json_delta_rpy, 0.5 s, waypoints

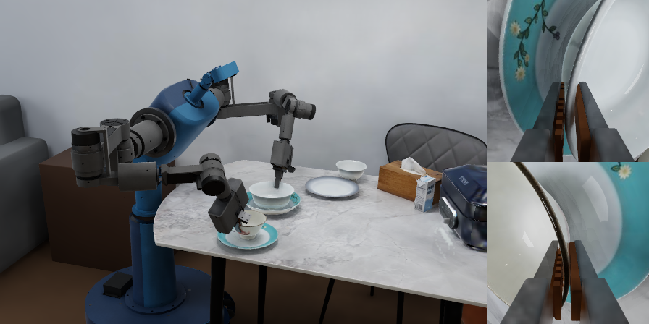R 486 -299 60, 9 49 -87, -16 -85 -50, 4. L 494 69 55, 0 -47 -88, 0 -88 47, 6. Base. Head 0 67. Camera 995 -1648 796, -32 88 -34, 94 35 0

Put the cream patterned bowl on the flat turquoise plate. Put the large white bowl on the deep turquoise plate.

{"right": {"position": {"x": -0.2, "y": 0.1, "z": -0.4}, "grip": 0.52}, "left": {"position": {"x": 0.2, "y": -0.3, "z": -0.3}, "grip": 0.53}, "head": {"pan": -0.1, "tilt": -0.1}}
